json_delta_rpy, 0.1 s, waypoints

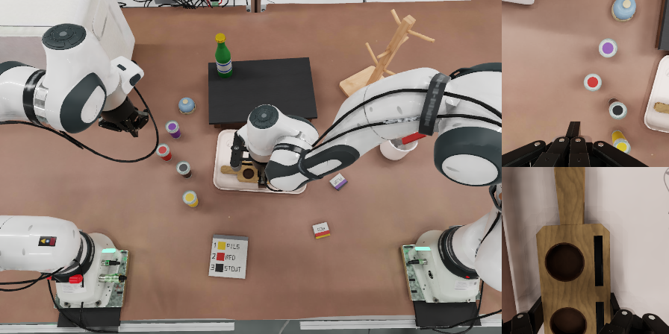R 267 -5 9, -2 -2 -100, 100 -9 -2, 71. L 301 346 261, 0 0 -100, 13 -99 0, 1. Camera -96 26 1037, 35 1 -94, -1 -100 -2

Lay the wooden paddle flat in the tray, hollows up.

{"right": {"position": {"x": -0.6, "y": 2.4, "z": -6.3}, "rotation": {"roll": 0.2, "pitch": 0.2, "yaw": 0.2}, "grip": 0.35}, "left": {"position": {"x": 0.0, "y": -0.1, "z": 0.0}, "rotation": {"roll": 0.1, "pitch": 0.1, "yaw": -0.2}, "grip": 0.00}}
